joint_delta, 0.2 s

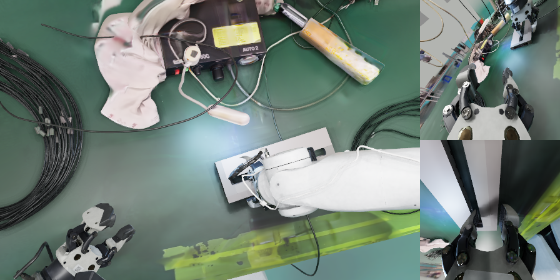R joints 13 -37 -54 -117 142 11 -45, 258 -246 18, 1 1 -100, -100 -3 -1, 45. L joints 102 -47 -56 -110 114 -1 26, 272 48 145, 49 -87 -9, -69 -33 -64, 55. Camera 289 -50 853, 12 -15 -98, -27 -96 11

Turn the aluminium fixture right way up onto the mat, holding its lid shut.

R490494500509496496507498 L500500500500500500500499
